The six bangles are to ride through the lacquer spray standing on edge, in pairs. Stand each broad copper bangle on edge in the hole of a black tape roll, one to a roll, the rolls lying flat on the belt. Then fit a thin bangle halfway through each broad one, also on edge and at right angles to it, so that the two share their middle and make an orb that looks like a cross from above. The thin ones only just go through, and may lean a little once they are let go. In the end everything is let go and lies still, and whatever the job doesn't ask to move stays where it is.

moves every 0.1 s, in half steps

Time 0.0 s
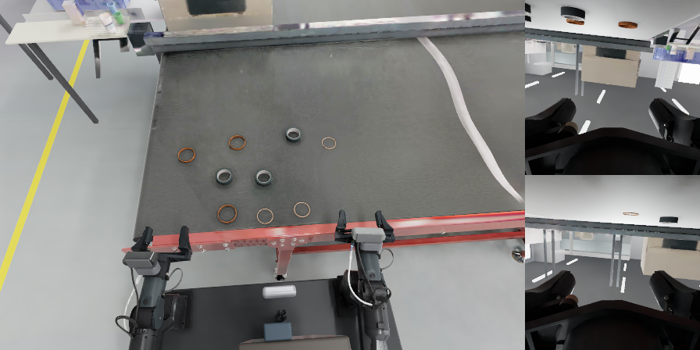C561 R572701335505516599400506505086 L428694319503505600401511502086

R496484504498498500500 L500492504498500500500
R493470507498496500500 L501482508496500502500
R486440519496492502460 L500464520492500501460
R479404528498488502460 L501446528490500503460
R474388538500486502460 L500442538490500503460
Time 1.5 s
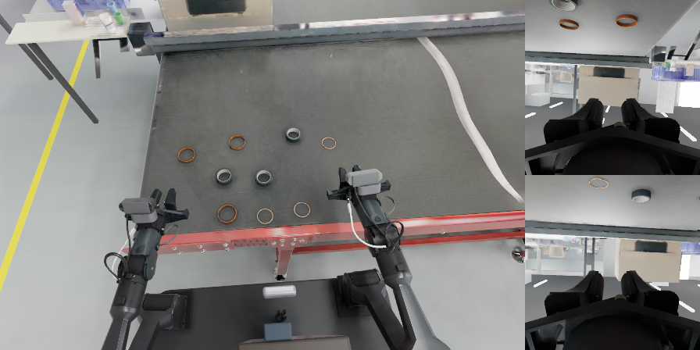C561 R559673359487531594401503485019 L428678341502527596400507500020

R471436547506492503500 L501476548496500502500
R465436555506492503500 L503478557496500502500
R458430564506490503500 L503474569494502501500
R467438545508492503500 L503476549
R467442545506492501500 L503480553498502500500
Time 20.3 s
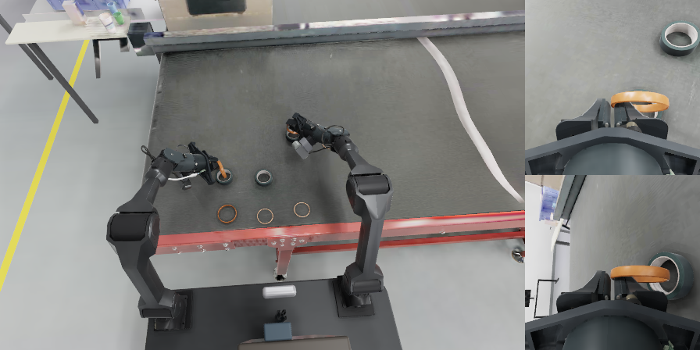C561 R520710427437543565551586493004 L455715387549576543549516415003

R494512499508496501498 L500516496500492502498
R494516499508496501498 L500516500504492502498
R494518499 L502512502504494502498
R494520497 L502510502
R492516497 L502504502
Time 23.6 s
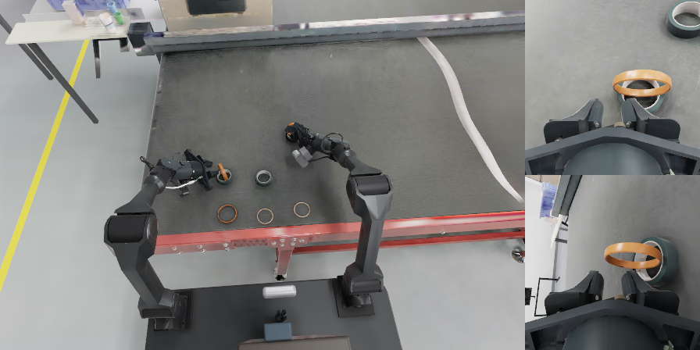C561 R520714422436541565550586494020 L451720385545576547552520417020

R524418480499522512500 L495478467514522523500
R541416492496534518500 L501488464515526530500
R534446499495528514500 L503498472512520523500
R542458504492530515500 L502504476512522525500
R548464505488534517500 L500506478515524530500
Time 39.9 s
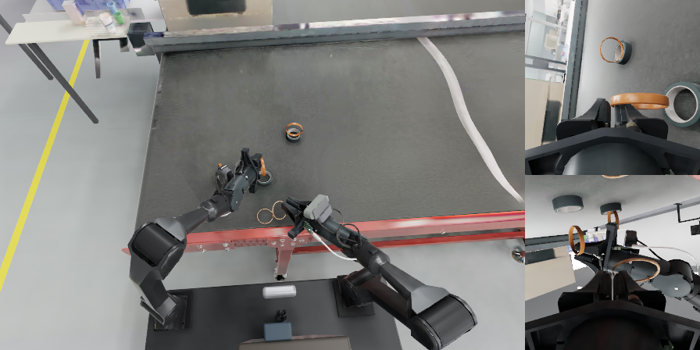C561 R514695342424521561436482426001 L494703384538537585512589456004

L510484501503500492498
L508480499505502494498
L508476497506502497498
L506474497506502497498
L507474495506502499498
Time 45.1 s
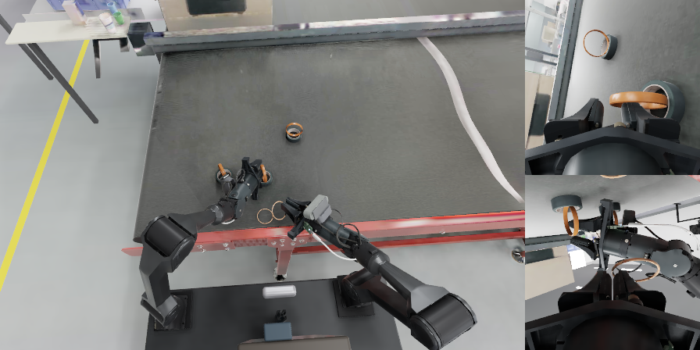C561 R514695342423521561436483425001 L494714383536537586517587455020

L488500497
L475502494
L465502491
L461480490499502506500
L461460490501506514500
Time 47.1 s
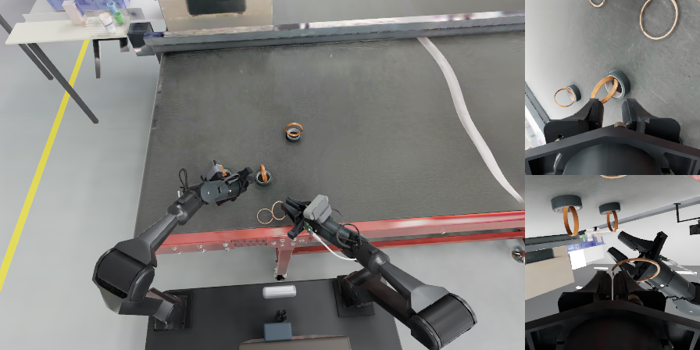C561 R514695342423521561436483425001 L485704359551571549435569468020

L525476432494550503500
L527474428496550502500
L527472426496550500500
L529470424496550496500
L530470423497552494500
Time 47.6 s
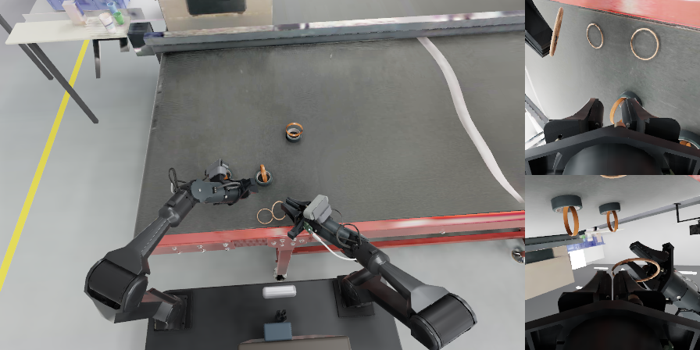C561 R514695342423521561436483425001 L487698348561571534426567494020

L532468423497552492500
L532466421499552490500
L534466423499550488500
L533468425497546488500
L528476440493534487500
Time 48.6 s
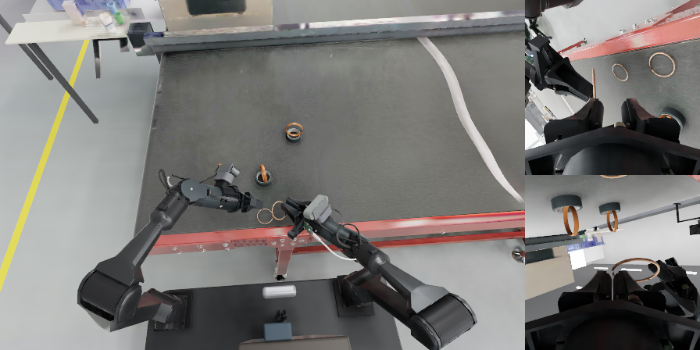C561 R514695342423521561436483425001 L492690334573567515433566534020

L533490453487522487500
L529490455485518489500
L530494457483516488500
L532498459481514488500
L532500461481514490500
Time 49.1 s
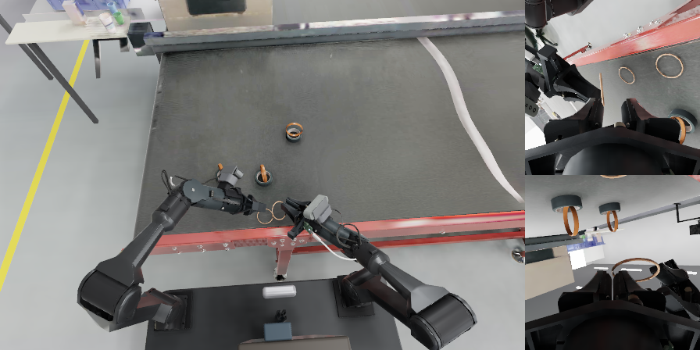C561 R514695342423521561436483425001 L494689332575565512436566539020

L528502464481512490500
L523502468481510490500
L521502472481508490500
L519502472479508490500
L519502472479508490500
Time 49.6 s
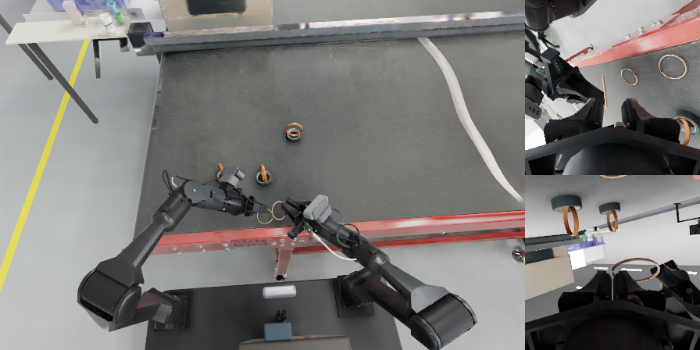C561 R514695342423521561436483425001 L495689331575565511437566540020

L519502472479508490500
L517502473483506492500
L510502481486506495500
L505502486490504497500
L503504490494502499500
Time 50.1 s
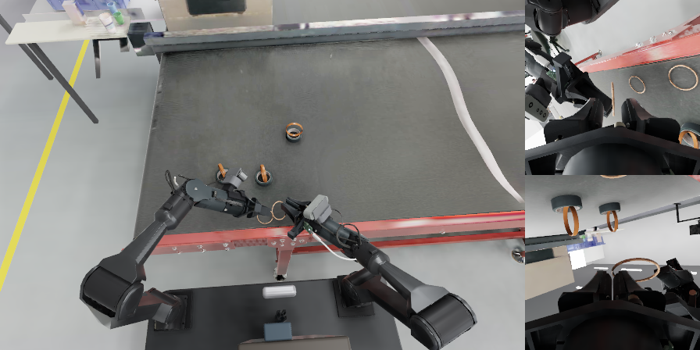C561 R514695342423521561436483425001 L497689329578563505440571537020

L500502496
hold
hold
L510508499498500498500
L520516500496500496500
L528524501
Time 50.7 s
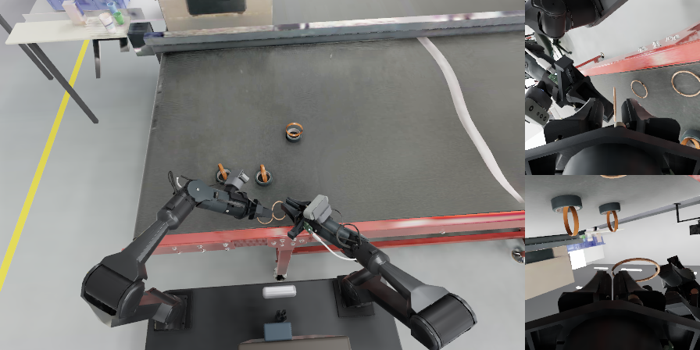C561 R514695342423521561436483425001 L499690328579562502442573535020

L532528505498498498500
L527524507
L523518508
L518512506
L514508505
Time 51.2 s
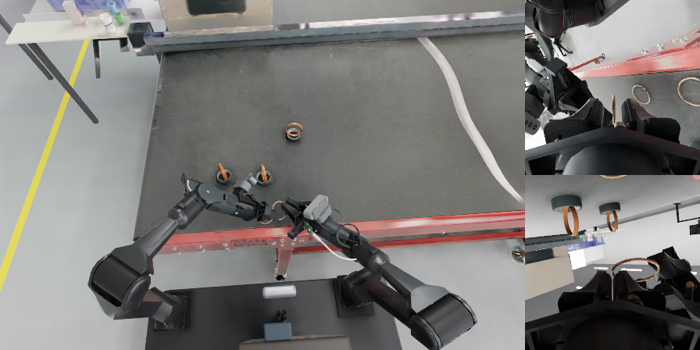C561 R514695342423521561436483425001 L504695328579561502442574533020

L508504505
L504502504
hold
hold
hold
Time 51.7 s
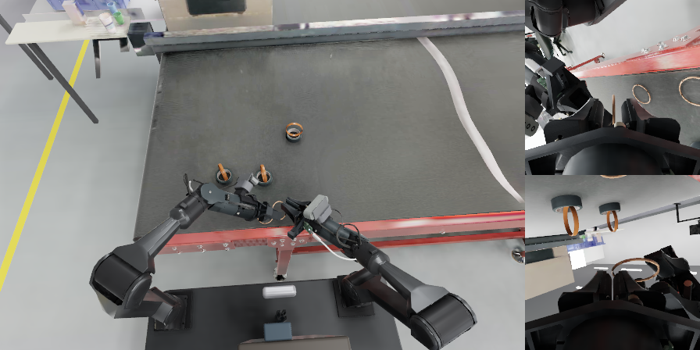C561 R514695342423521561436483425001 L505695328579561502442574534020

hold
L500498500502502500480
L500498500500502500480
L498498500500500500494
hold
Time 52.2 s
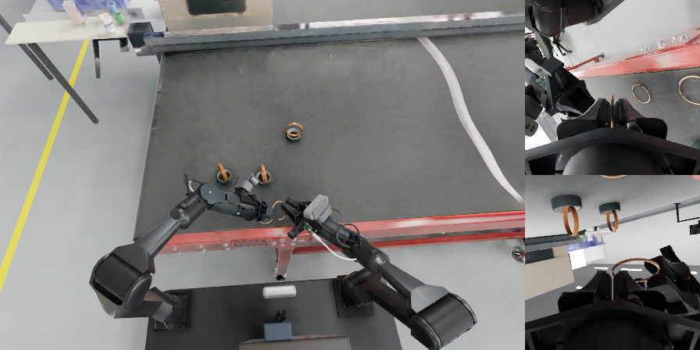C561 R514695342423521561436482425001 L504695328579561503442574534002

hold
hold
hold
hold
R500500500500500500514
R500500500500500498510
R500500500500500500505
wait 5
R506498499
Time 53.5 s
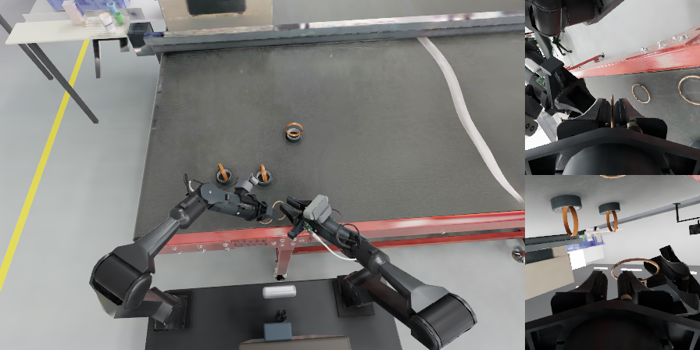C561 R514695342423521561436483425011 L504695328579561503442574534002

R508496497498500498500
R517494494
R525490492496502498500
R541478496502512500508 L495494512506502499499
R554468499506520501508 L492488523514502499499
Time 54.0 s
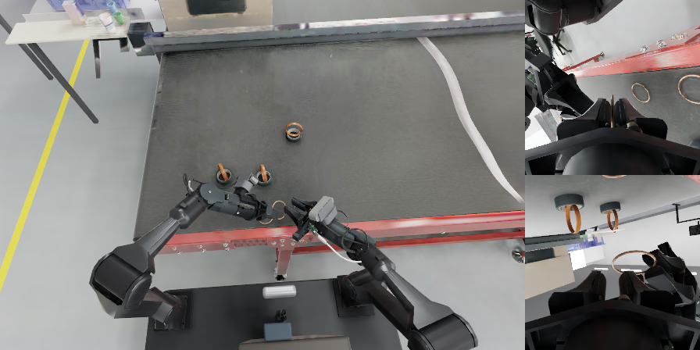C561 R517694340423521561436483425014 L504695329579561503442574534003

R566466524508532499500 L482480540524504500499
R570472547507540495500 L475476552530506501499
R556482548505534494500 L478484542524506500499
R554486560501536490500 L471486545526508503499
R558490570497538488500 L467486551529508507499
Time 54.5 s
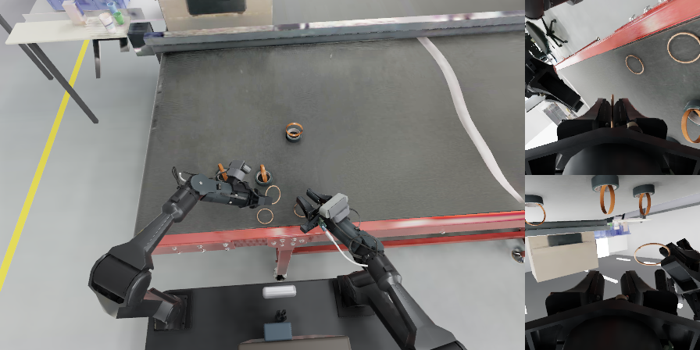C561 R528687346438518576422490439018 L499690340579559514442566548003

R552492563497534488500 L469488545527508507499
R546508561489532485500 L461490550529508509499
R545520559486530481500 L455494554531510511499
R537522552486526481500 L459496548527510511499
R532532543482522480500 L453500550527508513499
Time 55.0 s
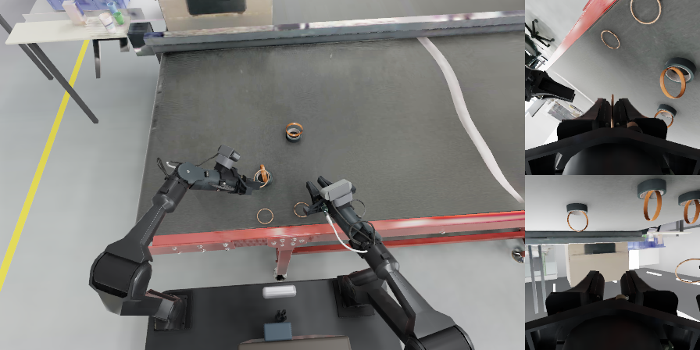C561 R537689356455528585411494455018 L491687350577559523441552562003

R527538537478518480500 L445502551529508513499
R521536530480514480500 L447502547527508513499
R516538522478510480500 L441508547527508515499
R511538515478508480500 L435512546524510518499
R509538513476506480500 L433516544524510518499
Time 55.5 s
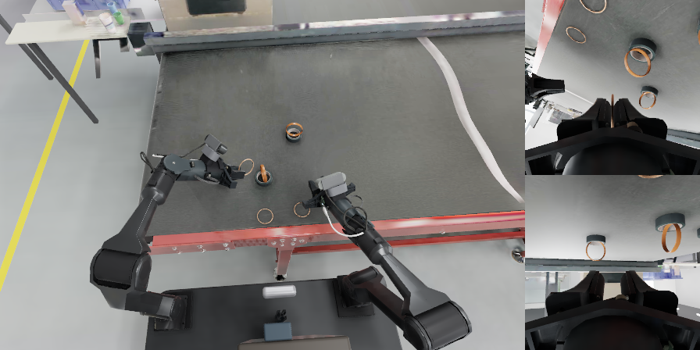C561 R540699361468549581407498465018 L477687361572562532440532573003

R507542507476502482500 L428522539522510520499
R504544500474500481500 L426526533520512520499
R500544496474498481500 L425530531518512520499
R500528496481496486500 L452522519513510513499
R497526494483494488500 L450526515509510513499
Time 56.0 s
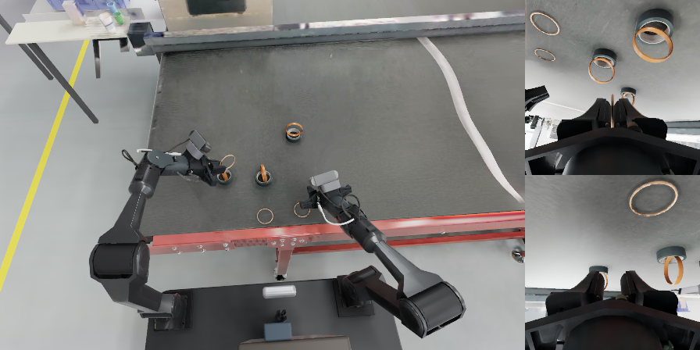C561 R540709361474566571406499466018 L462692368566566536441515580003

R493528489483494488500 L445532513509510515499
R491536487479492488500 L430538513510512517499
R495524491487494491500 L451530509507510513499
R495524489487494491500 L453536506505512511499
R493526487485492490500 L451544503505512513499
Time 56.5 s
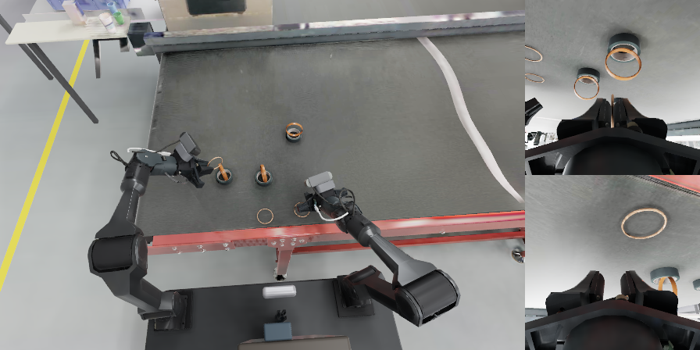C561 R539715359475574562407499463018 L451697371562569537444506583003

R493528487485492490500 L450546501505514513499
R493530485485492490500 L460554500501512510499
R493528487489492493500 L474556499499512508499
R495524487491494493500 L484556496497510506499
R499516490493494493500 L490544495496508504499
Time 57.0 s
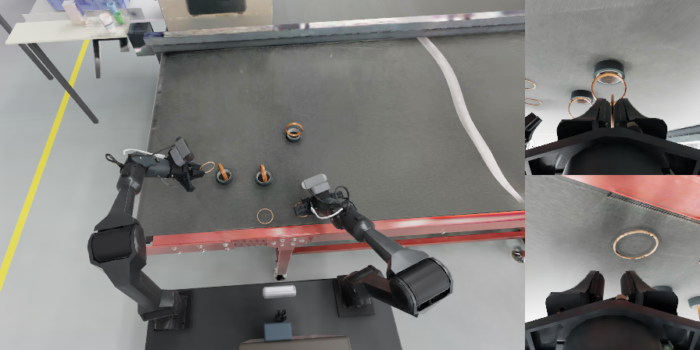C561 R537722356475581553408497461018 L443706373559573535450499587003

R501512492495496493500 L498538496496506502499
R503510494497496494500 L504534496
R503510494498496496500 L506532497
R503508494498496496500 L508528497496502502499
R503508494498496496500 L510524497
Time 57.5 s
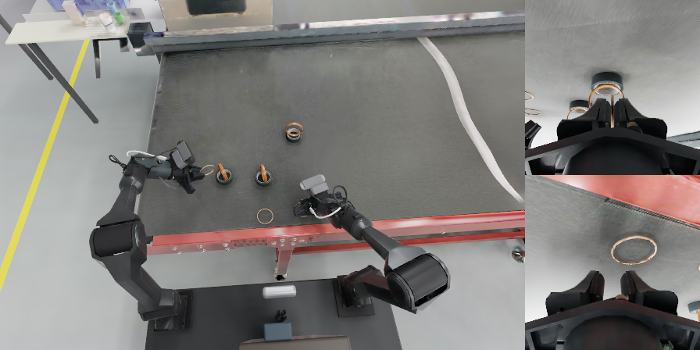C561 R536724356475582552408497461018 L442711373558574534452498587003

R505508492498496496500 L515522495
R505506492499496494500 L517524494
R507504493501496494500 L519522494
R507502493 L517518494
R507502493500496496500 L515512491
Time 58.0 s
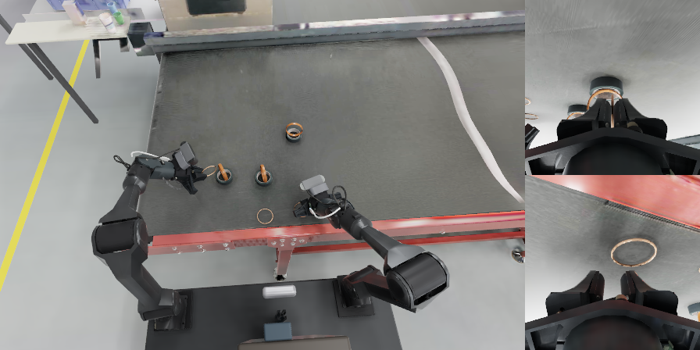C561 R536725356475582551408497460018 L443714374557575533452498588003

R505502494 L513508491
R505500494 L513506491
R502498496 L513506491
R502498498 L513506491
L509506491
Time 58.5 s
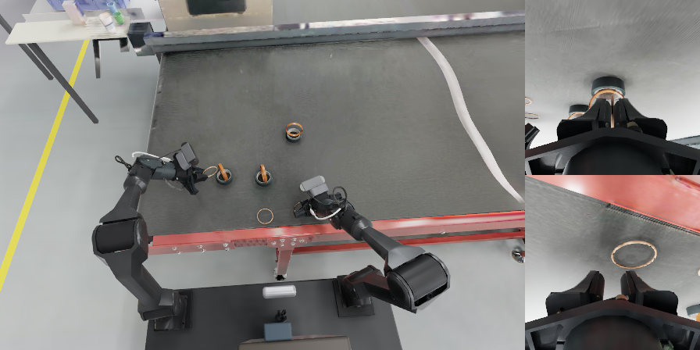C561 R536725355475582551409498459018 L444714374558575533452499588003

L507504495
L502502496
hold
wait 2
R500512500 L504506500
R500522502 L508512501
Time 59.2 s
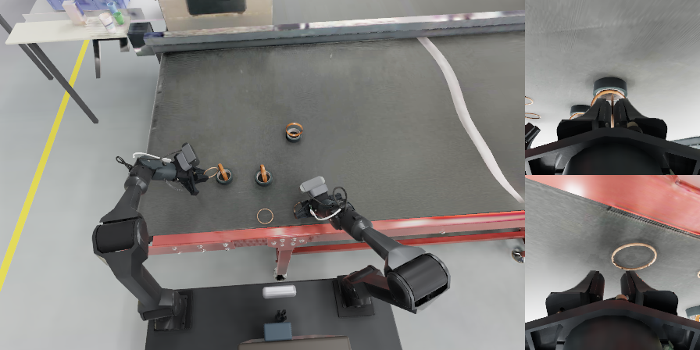C561 R537726355475583551409498459018 L444715373559574532452500588003

R498530504 L512514503
R497532506 L513514507
R497528506 L509512509
R497522506 L507510509
R497512506 L505508509
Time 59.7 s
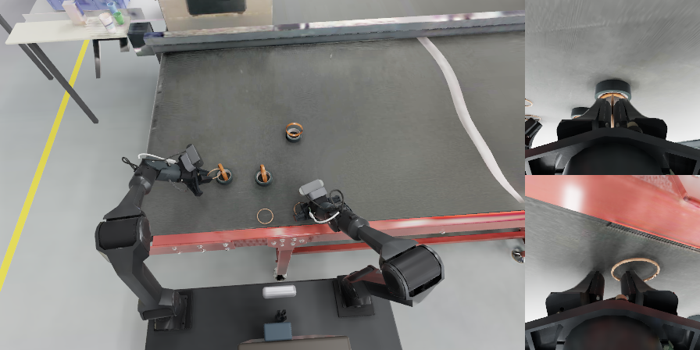C561 R536730355475582551409499458018 L447718374559574531453501588003

R498510504 L505508509
R500510500 L503506506
R500510500 L501502506
R502510498 L499500506
R502510498 L500500504
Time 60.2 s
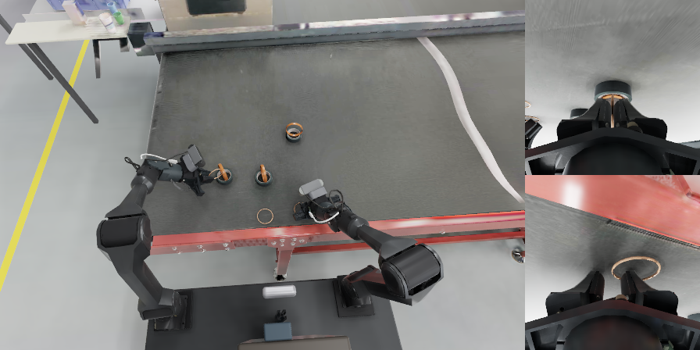C561 R536730356475582552409499458018 L448719374559574531453501588003

R500510498498500498482 L500500504
R502510496496500498482 L499500506
R503508494496500498494 L500500504
R503508494 L502502504
R503500494
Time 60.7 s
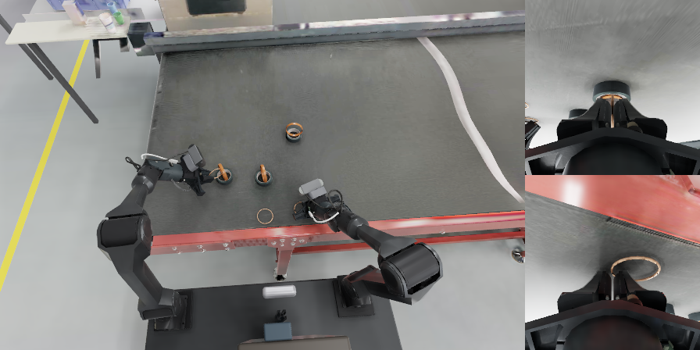C561 R536730356475581553409499459002 L448719375559574532453500588003

R503490494
R503480494 L502502502
R505468494
R500462498
R495458506 L502500502
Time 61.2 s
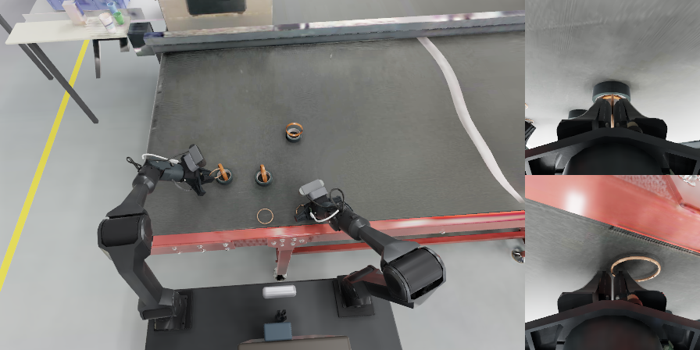C561 R538730353477585548409500458002 L448720375559574532452500588003

R493460513508500505499 L502502502
R490464517510500505499
R490468515509500507499 L502502502
R490468517509500507499
R490468517510500505499
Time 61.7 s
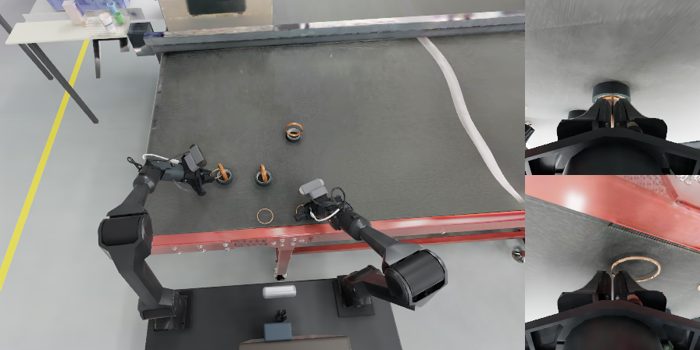C561 R537728353477585548409499458002 L449720375559574532452500588003

R490470515510500505499 L502502500
R493476513508502505499 L502502502
R497486508 L502502502
R499492506 L504506502
R500496504 L506508503
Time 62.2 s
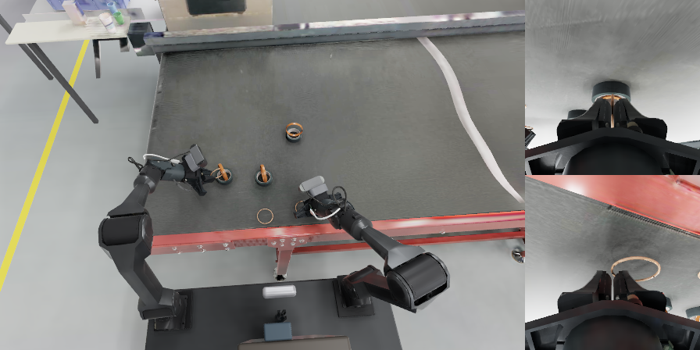C561 R537725355476583551409499458002 L449720376559574532452500588003

L508510505
L508510505
L508510505
L508510505
L506508505
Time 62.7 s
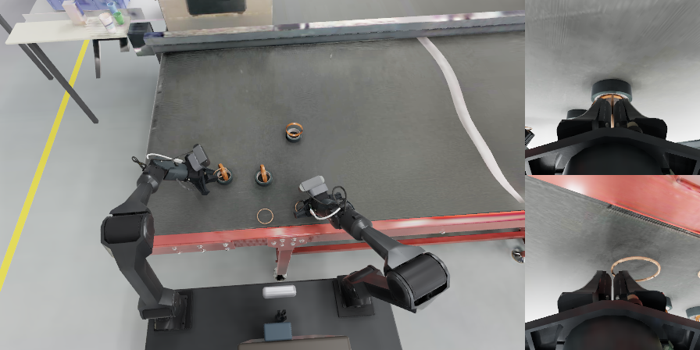C561 R537725355476583551409499458002 L451721376559574532453500588003

L506508505
L502506504
L500502504498500504499
hold
L498502502497500506499
